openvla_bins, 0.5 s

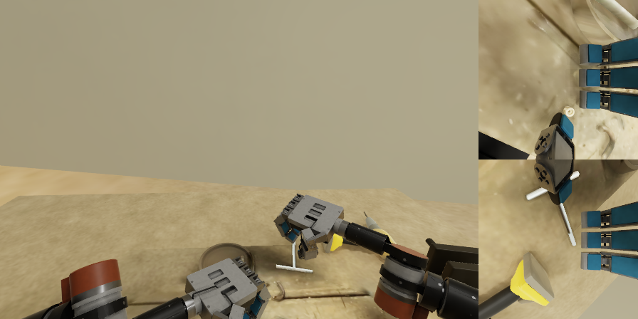R 177 262 699, 16 81 56, 23 52 -82, 29, tips -99 -65 136, -96 -107 133, -70 -123 129, -44 -138 125. L 7 386 507, -7 94 33, 35 -29 89, 19, tips -99 70 133, -91 102 127, -63 115 123, -36 126 115. Base. Camera 547, 0 -94 -35

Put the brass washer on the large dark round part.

128 128 128 128 128 128 56 128 128 128 128 128 128 128 128 128 128 128 128 128 131 129 128 128 128 26 128 130 127 131 123 124 131 123 124 130 124 124 128 128 128
